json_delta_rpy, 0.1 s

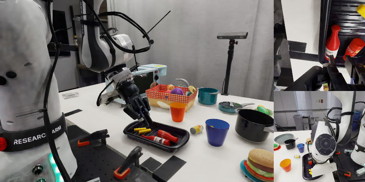R 340 -15 83, 11 -58 -81, 98 21 -2, 24. Camera -70 -396 360, 66 70 -27, 71 -70 -4

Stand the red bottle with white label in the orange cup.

{"arm": {"rotation": {"roll": 0.1, "pitch": 0.0, "yaw": -0.2}}}
